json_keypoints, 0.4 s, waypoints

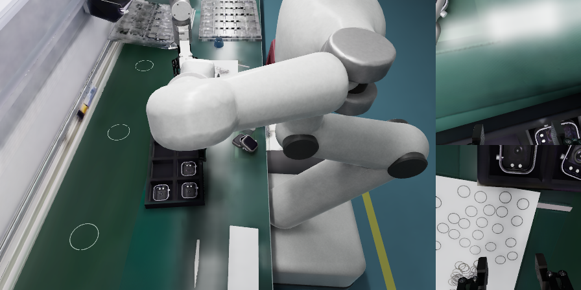R 379 -208 118, 0 0 -100, 96 27 0, 47. L 283 77 67, -2 -1 -100, 12 99 -2, 66. Camera 199 689 818, 5 -64 -77, -100 -8 0
{"right": {"points": [379.1, -209.0, 238.3, 347.0, -217.4, 118.3, 411.1, -199.5, 118.3]}, "left": {"points": [285.7, 78.7, 186.5, 288.0, 119.8, 65.8, 277.9, 34.2, 67.2]}}

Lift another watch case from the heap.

{"right": {"points": [379.2, -209.0, 238.3, 346.9, -217.4, 118.3, 411.4, -199.4, 118.4]}, "left": {"points": [192.5, -6.5, 183.1, 212.8, 27.7, 61.9, 163.5, -43.3, 64.5]}}
